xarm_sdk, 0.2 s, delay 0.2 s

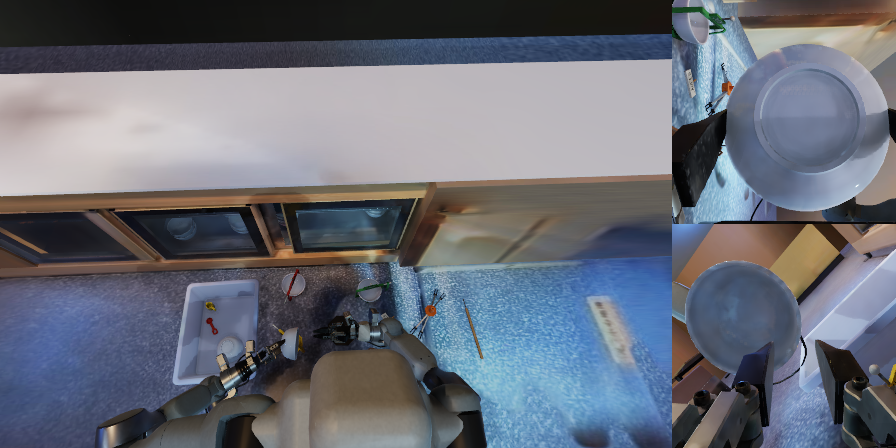R 281 99 240, -3 99 12, 71 11 -70, 27. L 248 204 279, 50 -87 -1, 0 -2 100, 90. Camera 37 43 1508, 50 -3 -87, -5 -100 1
right.set_servo_cartesian([281.3, 98.8, 240.0, -80.1, -45.1, -5.0])
right.set_gripper_position(230)
left.set_servo_cartesian([248.1, 203.9, 279.4, 90.8, -0.5, 30.0])
left.set_gripper_position(751)

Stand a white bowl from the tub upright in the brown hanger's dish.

right.set_servo_cartesian([279.0, 98.1, 238.9, -80.3, -44.6, -4.8])
right.set_gripper_position(224)
left.set_servo_cartesian([245.1, 198.6, 284.1, 89.8, -0.1, 29.8])
left.set_gripper_position(412)
